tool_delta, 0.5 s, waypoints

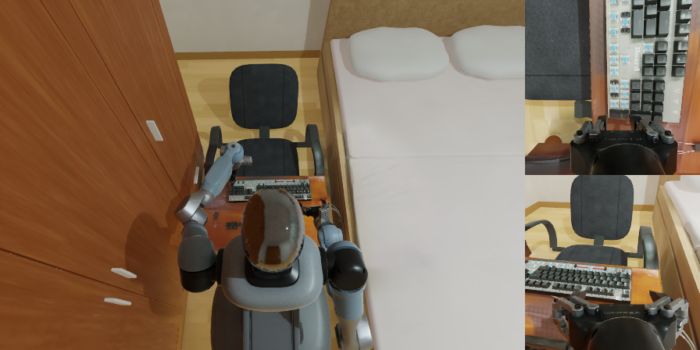R 215 1386 578, -14 60 79, 99 2 16, 104. L -182 1470 731, -11 99 1, 1 1 -100, 38. Camera 1526, -1 89 46, 100 1 0

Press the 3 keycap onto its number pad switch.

L531586467545489472483
